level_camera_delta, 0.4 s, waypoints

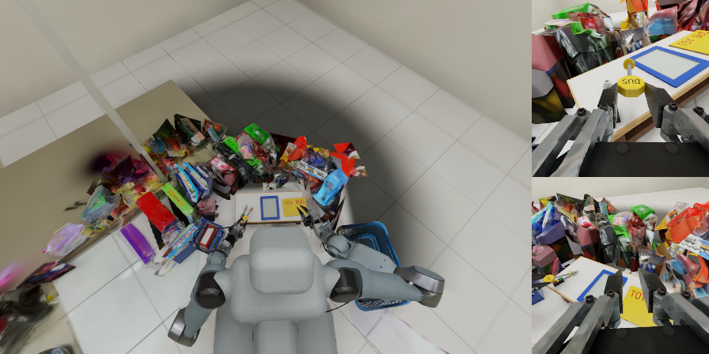R 173 1282 495, -49 37 79, 85 0 53, 20. L -133 1457 488, 44 27 86, 86 14 -49, 30. Camera 1647, 0 88 47, 100 1 0

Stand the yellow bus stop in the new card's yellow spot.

R500500500500500500501 L452456470487512547495
